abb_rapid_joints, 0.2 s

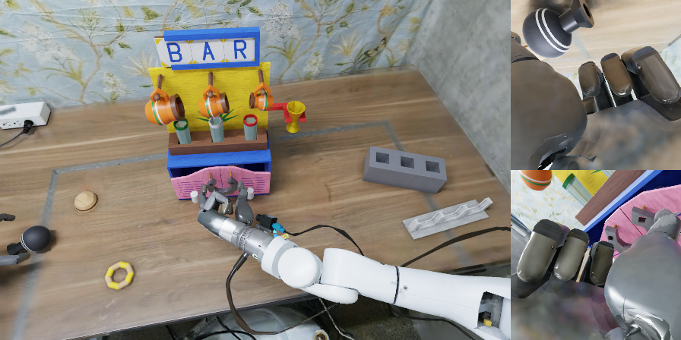R joints -35 -46 -65 -117 -160 13 21, 538 19 134, 99 -11 11, -12 -99 3, 76, tips -65 -116 236, -62 -205 238, -22 -139 139, -2 -145 133, 13 -153 127. L joints 56 36 -28 -56 46 -48 -6, 523 513 67, 35 -39 -85, 90 39 19, 89, tips -64 121 217, -68 229 217, -21 150 135, -3 156 125, 14 163 110. Camera 108 26 793, 57 -12 -82, -20 -98 0
T_ROB_R: MoveAbsJ [-35.1,-45.5,-65.1,-117.5,-159.5,13.2,20.6], vmax, fine, tool0;
T_ROB_R: g_MoveTo 76.3;
T_ROB_R: Set_thumb [-64.8,-116.2,236.0];
T_ROB_R: Set_index [-62.3,-205.2,237.7];
T_ROB_R: Set_middle [-21.6,-139.5,139.5];
T_ROB_R: Set_ring [-1.9,-144.7,133.5];
T_ROB_R: Set_little [12.7,-153.3,126.5];
T_ROB_L: MoveAbsJ [55.7,36.2,-27.8,-56.3,46.4,-47.6,-6.1], vmax, fine, tool0;
T_ROB_L: g_MoveTo 89.4;
T_ROB_L: Set_thumb [-64.0,121.1,217.4];
T_ROB_L: Set_index [-68.1,228.6,217.2];
T_ROB_L: Set_middle [-20.6,150.5,135.3];
T_ROB_L: Set_ring [-3.0,156.5,125.4];
T_ROB_L: Set_little [14.2,163.3,110.0];

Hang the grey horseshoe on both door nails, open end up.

T_ROB_R: MoveAbsJ [-35.1,-45.3,-65.4,-116.6,-160.3,12.3,20.7], vmax, fine, tool0;
T_ROB_R: g_MoveTo 33.8;
T_ROB_R: Set_thumb [-64.8,-116.0,236.0];
T_ROB_L: g_MoveTo 91.8;
T_ROB_L: Set_thumb [-63.8,121.8,217.5];
T_ROB_L: Set_index [-68.0,228.6,217.2];
T_ROB_L: Set_ring [-2.9,156.4,125.6];
T_ROB_L: Set_little [14.2,163.4,110.0];
